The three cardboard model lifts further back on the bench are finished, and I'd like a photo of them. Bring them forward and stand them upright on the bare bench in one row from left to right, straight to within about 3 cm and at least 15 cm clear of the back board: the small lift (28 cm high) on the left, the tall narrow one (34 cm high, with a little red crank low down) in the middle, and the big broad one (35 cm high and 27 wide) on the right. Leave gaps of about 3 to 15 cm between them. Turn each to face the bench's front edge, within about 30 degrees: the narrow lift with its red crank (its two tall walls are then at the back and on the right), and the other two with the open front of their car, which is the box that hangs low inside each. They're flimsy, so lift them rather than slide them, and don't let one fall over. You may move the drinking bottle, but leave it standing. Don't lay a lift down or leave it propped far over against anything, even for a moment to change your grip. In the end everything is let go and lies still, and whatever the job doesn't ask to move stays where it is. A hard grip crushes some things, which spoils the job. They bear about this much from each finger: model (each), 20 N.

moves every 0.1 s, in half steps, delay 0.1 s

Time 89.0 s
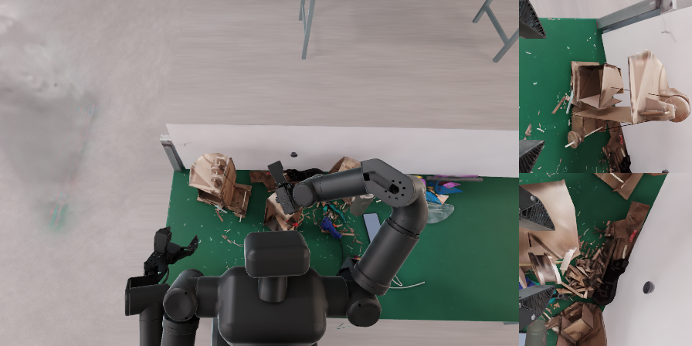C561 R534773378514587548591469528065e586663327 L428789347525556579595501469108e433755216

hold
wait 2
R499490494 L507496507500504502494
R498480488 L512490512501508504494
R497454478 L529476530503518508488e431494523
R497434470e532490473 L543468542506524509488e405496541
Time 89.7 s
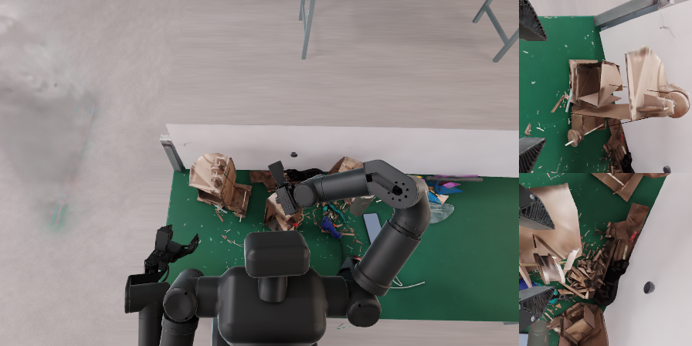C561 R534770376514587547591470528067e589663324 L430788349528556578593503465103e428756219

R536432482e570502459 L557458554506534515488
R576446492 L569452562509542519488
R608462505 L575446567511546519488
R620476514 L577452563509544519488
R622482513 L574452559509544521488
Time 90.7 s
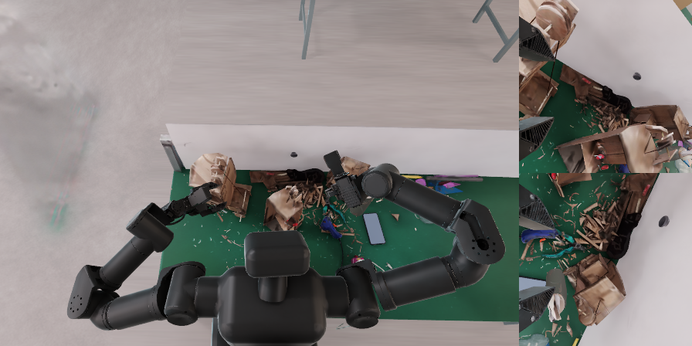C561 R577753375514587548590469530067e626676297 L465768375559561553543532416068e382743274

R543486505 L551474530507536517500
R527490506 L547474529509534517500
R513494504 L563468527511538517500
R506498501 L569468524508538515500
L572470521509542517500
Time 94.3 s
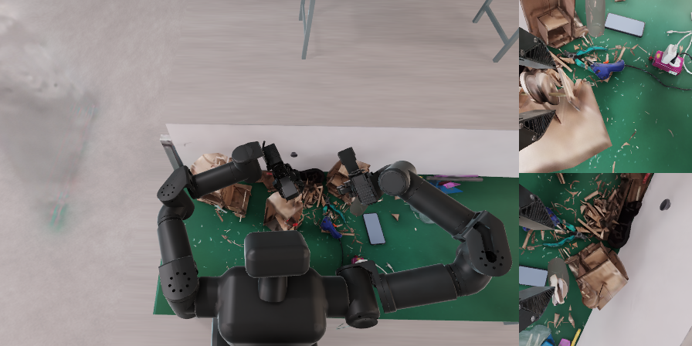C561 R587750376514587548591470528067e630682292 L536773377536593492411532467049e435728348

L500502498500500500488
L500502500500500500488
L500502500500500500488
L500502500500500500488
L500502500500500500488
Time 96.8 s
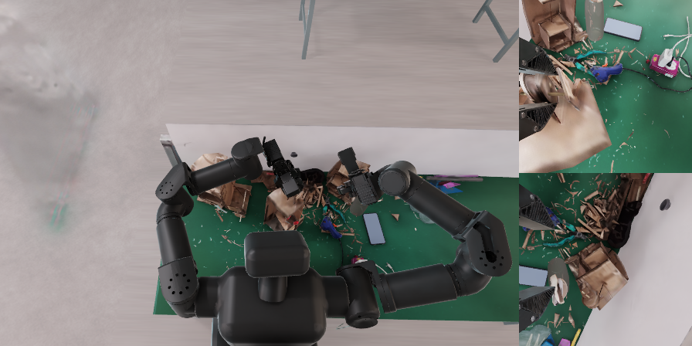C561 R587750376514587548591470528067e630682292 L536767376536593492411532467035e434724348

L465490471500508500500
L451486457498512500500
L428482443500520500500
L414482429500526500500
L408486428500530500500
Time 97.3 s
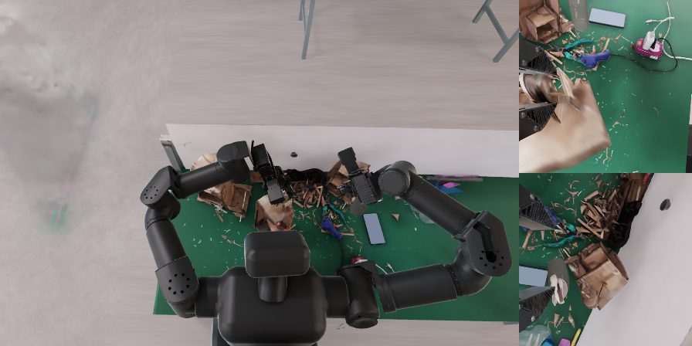C561 R587750376514587548591470528067e630682292 L523763365535593487408532478035e422724344

L410490429500534500500
L408492433500534500500
L407492436500534500500e437484457
L412496455500538500500e455482469
L419500476502540502500
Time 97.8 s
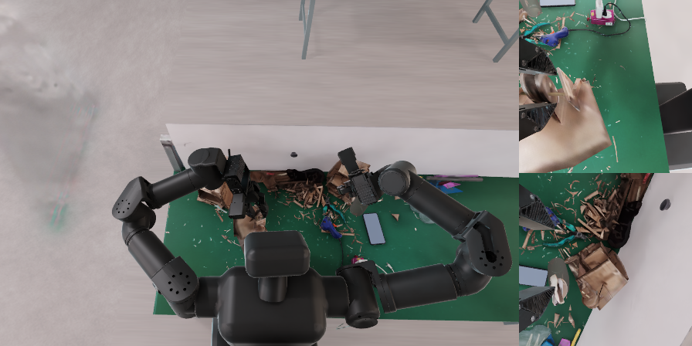C561 R587750376514587548591470528067e630682292 L499760347530592476406532509035e406723335

L432510503500534502500
L440518520500530500500
L457536521498520500500e503494504
L472548515498514500500e503492504
L479548509500508502500
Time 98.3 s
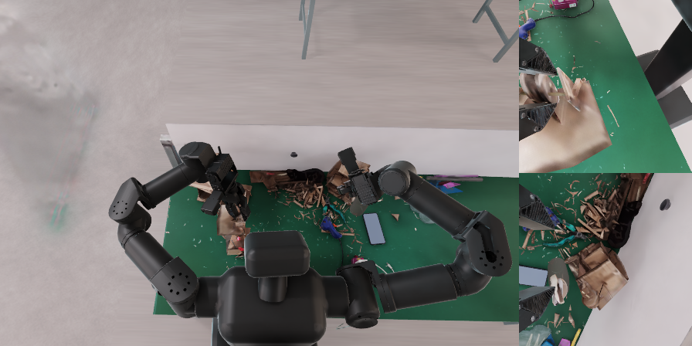C561 R587750376514587548591470528067e630682292 L485764347523593470412533533035e403722333

L489544506
L496532501
L498522500498502500500e501482504
L498510500e501476504
L495504505
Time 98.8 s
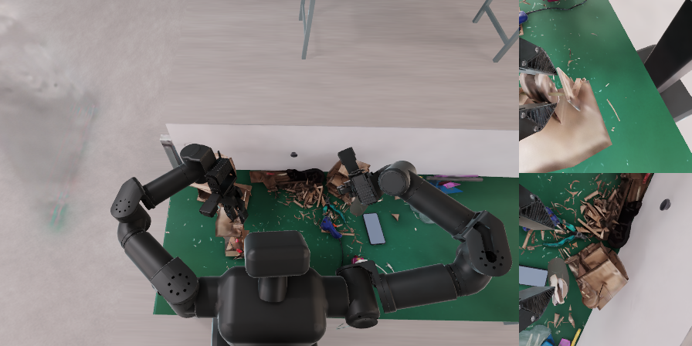C561 R587750376514587548591470528067e630682292 L482773349521592468413533537035e403722333

hold
hold
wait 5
L500500500500500500532
L500500500500500500532
L500500500500500500524
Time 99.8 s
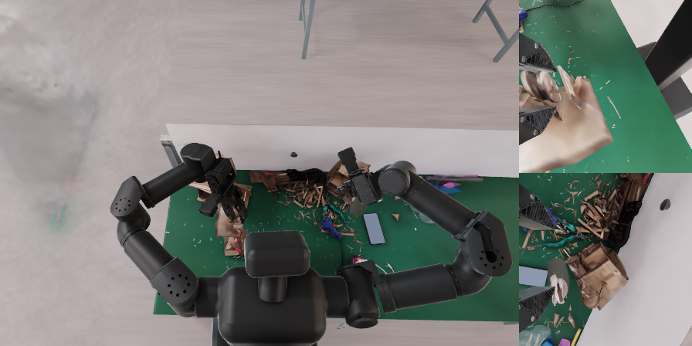C561 R587750376514587548591470528067e630682292 L482773349521593469413532537050e404721334

L500500500500500500509
hold
hold
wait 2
L496490503
L495480507
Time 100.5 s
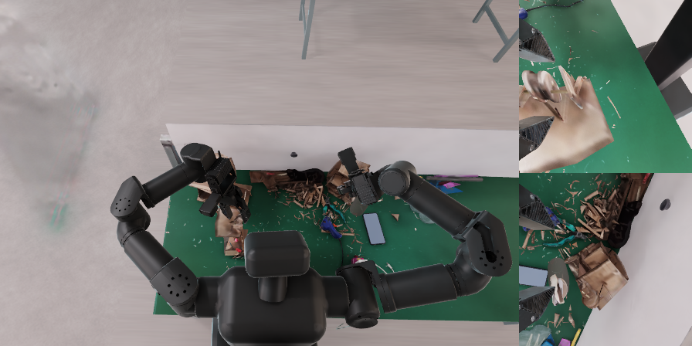C561 R587750376514587548591470528067e630682292 L482773349521593469413532537066e404721334

L489454520
L482436529504498501500e501440504
L471442561515494504520e500434502
L456454590522490509520
L452474605524486508515
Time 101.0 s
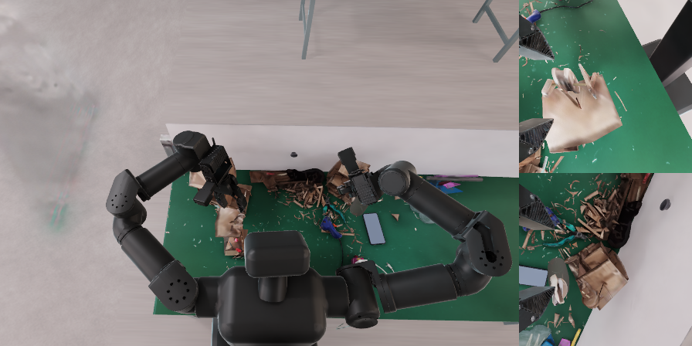C561 R587750376514587548591470528067e630682292 L477762358519595474411528537076e404711335

L454488608523486506506
L453488611523488506500
L453482611524488508500e527472518
L455480602521488507500e529468516
L456478594521488507500
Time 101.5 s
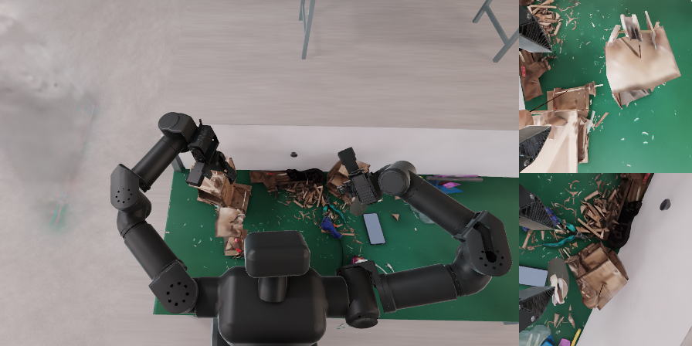C561 R587750376514587548591470528067e630682292 L464758386514599497406515532086e409707338

L467492574517490505500
L479500558512492502500
L488506536506494501500
L494504523e511484504
L500502510e506480501
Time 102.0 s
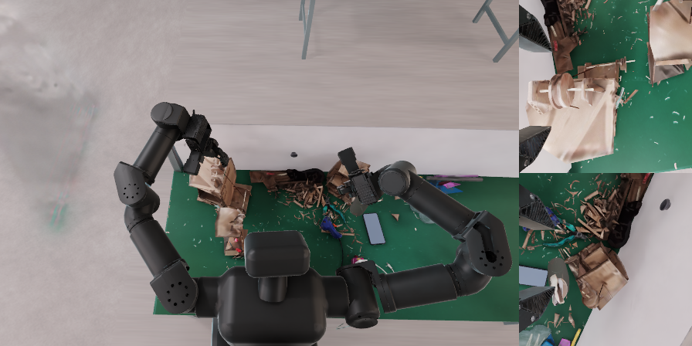C561 R587750376514587548591470528067e630682292 L458758402510599509404508526086e414705341

L495496505
hold
hold
hold
L500508500
L500518500
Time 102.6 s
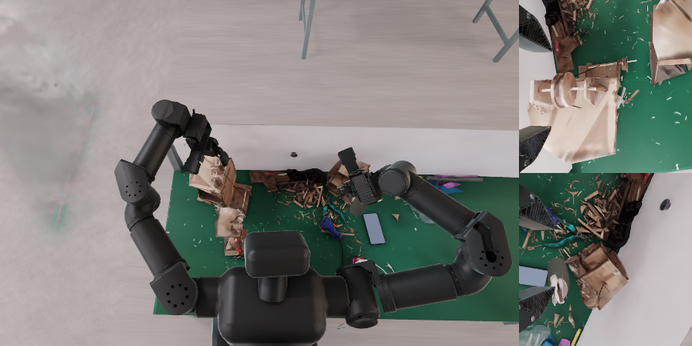C561 R587750376514587548591470528067e630682292 L457758403510599509404507526086e415703342

L504538499502500500500
L506554501
L508558501
L506554501
L508542501498500498494
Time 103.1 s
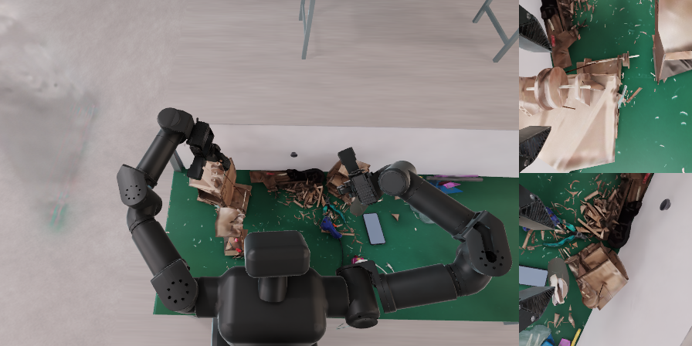C561 R587750376514587548591470528067e630682292 L458769404509599511404506526086e414710342

L508530501498500498494
L504518501500500498488e500500500
L502512500500500500488e498494498
L496502501500500502488
L498500500500500500488
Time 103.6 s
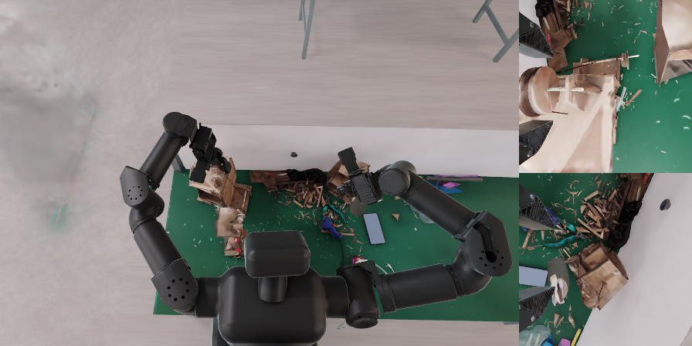C561 R587750376514587548591470528067e630682292 L459775404510599510404507526073e415713342

L498500500500500500488
L500500500500500500488
L500500500500500500488
L500500500500500500488
L500500500500500500488
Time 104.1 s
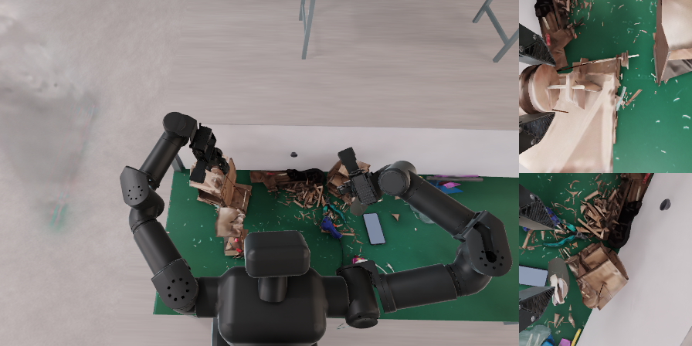C561 R587750376514587548591470528067e630682292 L459775404510599510404507526057e415713342

L500500500500500500488
L500500500500500500494
L500500500500500500494
L500494500500500500494
L500488500500500500504
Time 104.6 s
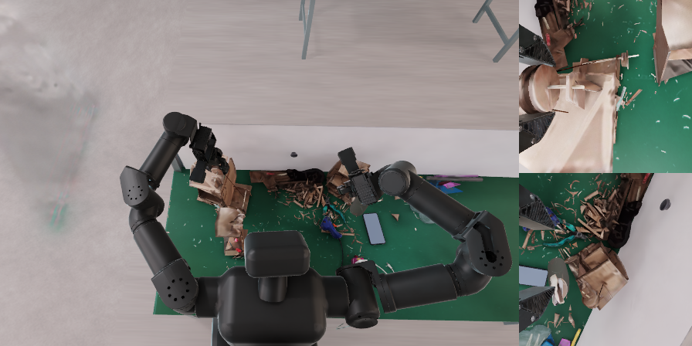C561 R587750376514587548591470528067e630682292 L459775404510599510404507526055e415713342

L500476500
L500466502
L498468502
L498476502
L500488500
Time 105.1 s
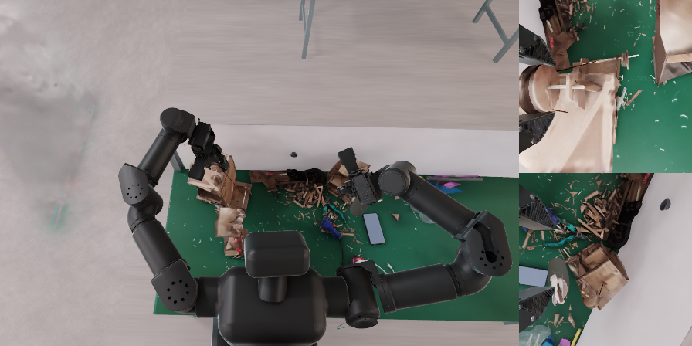C561 R587750376514587548591470528067e630682292 L459769404510599510404507526055e415710342

L502494502
hold
hold
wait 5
L506492499
L510484498
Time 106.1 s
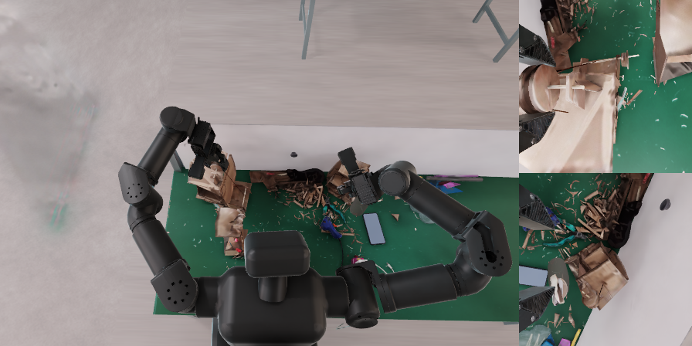C561 R587750376514587548591470528067e630682292 L459768404510599510404507526055e416708342

L526464496
L540448494
L568434493502498500500
L586430493
L605456485500498502500
